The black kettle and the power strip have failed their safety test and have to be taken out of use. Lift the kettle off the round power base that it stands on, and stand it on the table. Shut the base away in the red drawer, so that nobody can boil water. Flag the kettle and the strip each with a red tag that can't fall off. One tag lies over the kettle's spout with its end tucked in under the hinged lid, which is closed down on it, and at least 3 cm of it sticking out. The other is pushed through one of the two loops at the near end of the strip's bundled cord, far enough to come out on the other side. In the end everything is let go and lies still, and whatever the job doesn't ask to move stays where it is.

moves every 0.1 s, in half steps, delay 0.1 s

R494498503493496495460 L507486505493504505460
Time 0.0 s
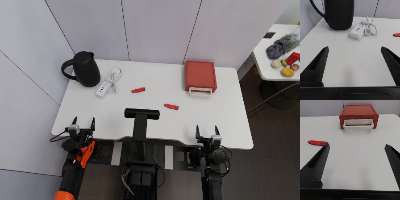C561 R581709326503504600600505497095 L415710335500507600600495500094

R487498506488490488460 L514472510486510511460
R476494512476482480470 L527450526473518521469
R469494518467476473489 L538438542464526527487
R464492527462470470500 L543434574456532528495
R463496533458466471500 L547442597450536529500
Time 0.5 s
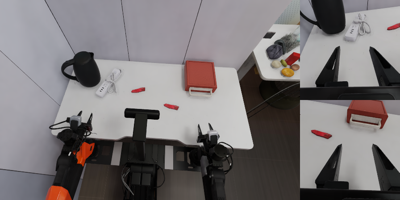C561 R574706329487525596597483517051 L422696343514529594597515480052

R462500539456460471500 L563464619448546527500
R459502544457456473500 L576476635450554525500
R454508549456450479500 L590502643451560523500
R465510557456454481500 L600520645453564520500
R465518565459450487500 L611548639456564516500
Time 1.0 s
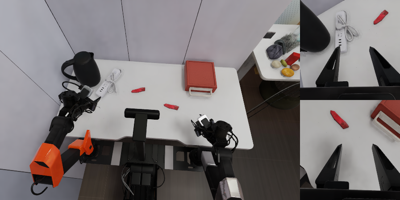C561 R564704337464554576578473556051 L436689365537556574580521444052

R462522572460446493500 L618566634458564513500
R465534579461446499500 L620590617461560511500
R464542587464444504500 L619602603463556508500
R468558595466444514500 L615616580465552506500
R469570601469444522500 L609620565470548503500
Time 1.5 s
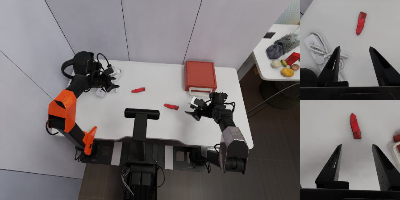C561 R554707354437567538539486591051 L462703388558573535542510410052

R471596580475462519500 L580626541478530504500
R469618556480478514500 L557628525484514503500
R475604522483492507500 L534600506490506502500
R480570499490496502500 L520570499494502501500
R487534496 L510536496
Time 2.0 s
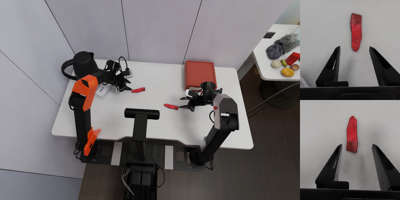C561 R549726366426565519524499597051 L474726395561577519529501404052

R493514497 L508514497
R497506496 L504504499
R498504498 L504504499
R498502498 L504504499
R498502498 L504504499
R498502498 L504502499
R498502498
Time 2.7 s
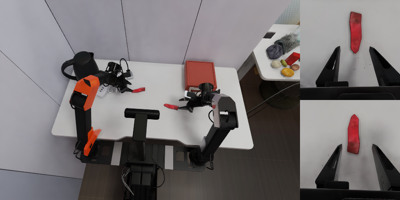C561 R548727366426565518524499597051 L475727394561577519528501404052

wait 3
R494514499 L506514499
R488526500 L510526500
R483540497 L514540498
R483546497 L516546497
R485542496 L514542498
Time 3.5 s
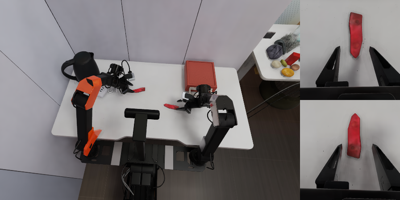C561 R545733366426564519523498597051 L478733395562576519529501404052

R487534496 L510538498
R493520497 L504522499
R498508498 L500510498
hold
hold
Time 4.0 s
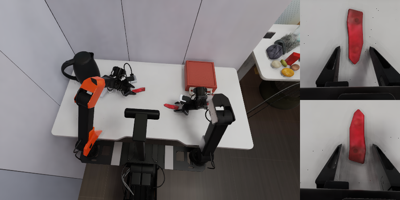C561 R544737365426564518523499597051 L479737395561577519528501404052

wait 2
R502502500498500500460 L500500500500502500460
R502502500498500500460 L500500500500502500460
R502502502500502500464 L500500500500500500462
R502502502500502500472 L500502500500500500476
R502502500500500500472 L500500500500500500476
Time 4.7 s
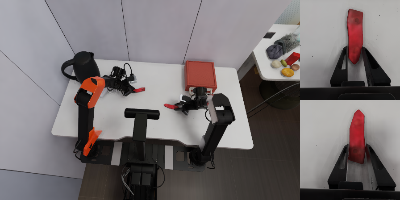C561 R543737366425564518523499597029 L479737395561577519528501404025

R502502500500500500472 L500500500500500500476
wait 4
R508482497 L500478500
R515464495 L500456500
R526422496502504500490 L475428496505500503490
R532386499506506501490 L453404496509498507490
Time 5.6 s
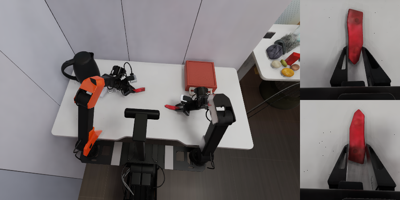C561 R547731363426566515524504597029 L476731393559579517527500404025

R508360497510524500490 L407422490515496514490
R482352491510542500490 L376448485519494517490
R455344477518548501490 L358470476516490522490
R443342473520552501490 L359472472516492522490
R440350468522544500490 L361470471516492522490
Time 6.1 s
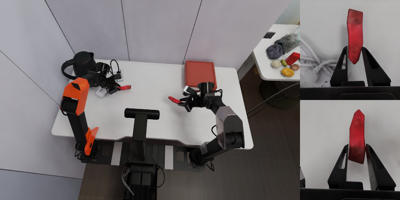C561 R544706361441570541562506579029 L450723390546584528528516405025

R442360467521538503490 L359472472516492522490
R454396471513526506490 L363474471516492520490
R463426476509512507490 L363476473516490520490
R482460487505506503490 L412494487511490516490
R488476492 L460512501508492513490
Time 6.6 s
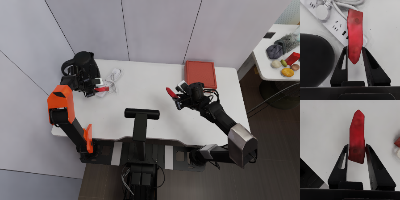C561 R535686357454565560579499562029 L418720384527587540529532410025

R497488494 L506522509505498507490
R497490496 L526524512
R497488496 L524514508
R497490496 L509506503
R498490498
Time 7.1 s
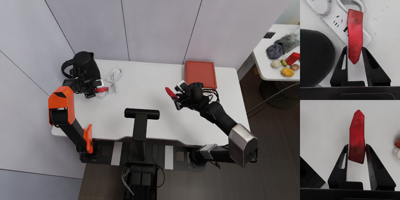C561 R535686357453565560579500562029 L421723386525587542529535411025

R500494498
R500496498
hold
hold
hold
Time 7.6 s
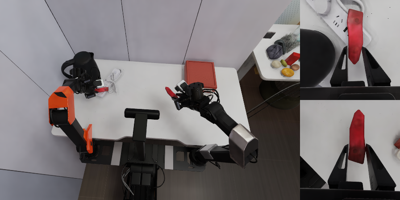C561 R535685357453564560579500562029 L421723386525587542529535411025

hold
L513508504
L524516510
L535522512
L537524514
L537520512
L535516512
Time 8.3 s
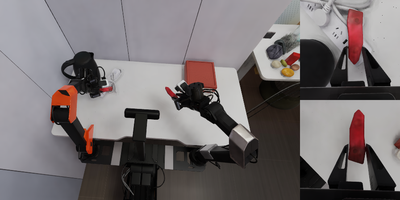C561 R535685357453564560579500562029 L429727389525587542529535411025

L535514514
L535514516
L533514517
L534512519
L531510517
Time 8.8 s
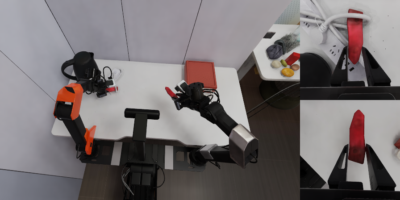C561 R535685357453564560579500562029 L437731392525587542529534411025

L529508515
L518504511
L507500507
L501498504
L501498504
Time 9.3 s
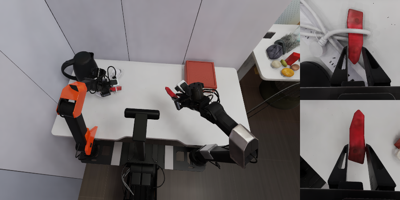C561 R535685357453564560579500562029 L440731394525587542529534411025

L501498504
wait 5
L500500500502500500526
L500500500502500500526
L500500498500500500521
L499502496498500500505
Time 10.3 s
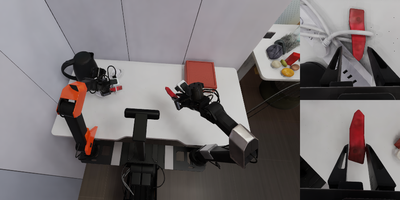C561 R535685357453564560579500562029 L440731395525587543529536411047

hold
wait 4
L491482495
L485466493
L470430493504498499500
L460402491508498499500
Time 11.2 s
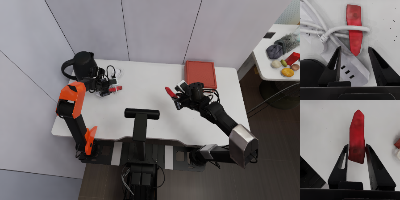C561 R535685357453564560579500562029 L436725392524588540529533410048

L436390491524486500500
L418392494539474503500
L409410491548466506500
L411426491554462505500
L411438489554460507500
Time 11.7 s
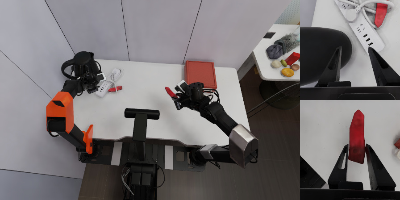C561 R535685357453564560579500562029 L419706391510573568545557432048

L410440487552462507500
L413442489552462507500
L411444489552460507500
L412446487552462505500
L410448487550462506500
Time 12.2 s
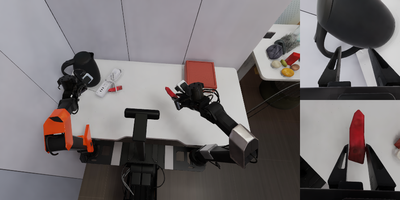C561 R535685357453564560579500562029 L395691390475531592556582487048

L420462506539468505500
L429478526529474505500
L450502539513486502500
L471520542
L486516527
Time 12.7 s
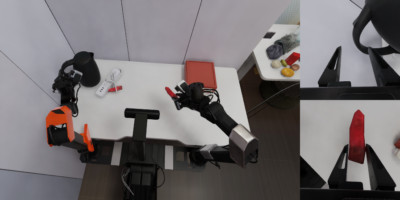C561 R535685357453564560579500562029 L382687395461515591554583510048

L494504513
L496498503
L496494503
L496494503
hold
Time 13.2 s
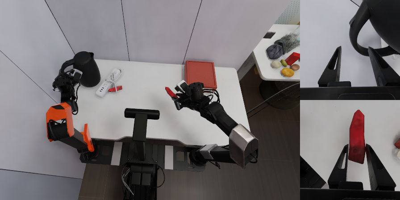C561 R535685357453564560579500562029 L382687396461514591554583510048

hold
hold
L493502515
L485504533
L480510546
L477514555498498500500
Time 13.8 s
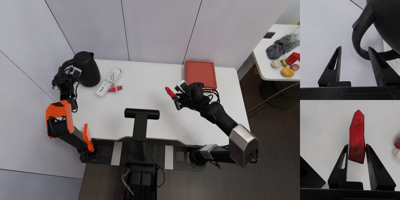C561 R535685357453564560579500562029 L380686401461513591554583511048

L475516557
L476518559
L478516550
L481514542
L490510522
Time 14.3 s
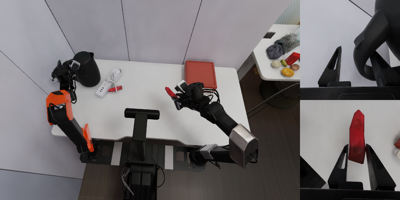C561 R535685357453564560579500562029 L375688413461513591554584512048

L495508509
L500504502
hold
hold
L500502500500498500460
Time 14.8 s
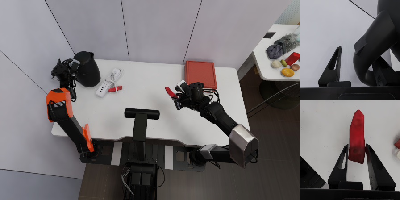C561 R535685357453564560579500562029 L374689414461513591554584511048

L500502500500498500460
L500502500500500500465
L498496498502498500479
L500496498502498500479
L500496498500498500479
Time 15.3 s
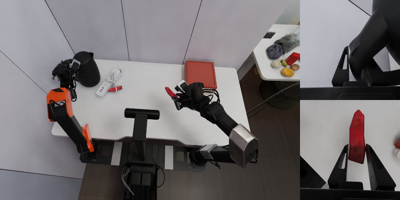C561 R535685357453564560579500562029 L374690415460515591554583510022

L500496498
hold
L500496500
hold
hold
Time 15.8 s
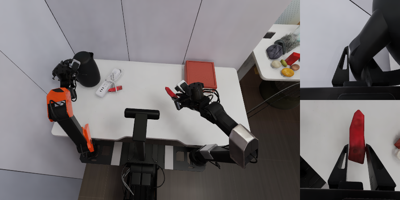C561 R535685357453564560579500562029 L374690415460515590554583510022

hold
L498480502
L497462507
L499440504504502501490
L500422500511504502490
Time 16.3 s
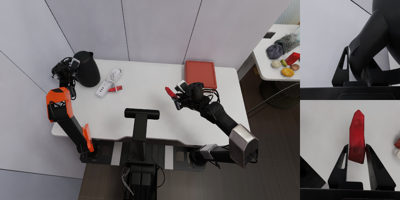C561 R535685357453564560579500562029 L374690415460522589556583505022

L511404472519510503490
L525388445527516501490
L548390413527524501490
L567402393525528502490
L589420393521534503490
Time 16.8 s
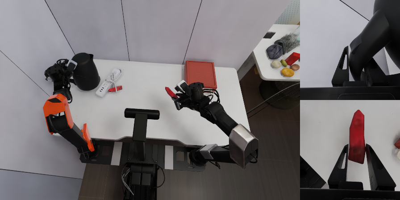C561 R535685357453564560579500562029 L381681402474519595559581500022

L603430401519538505490
L619440447519540505490
L628448488517540505490
L636460525514544502490
L633466542512542500490
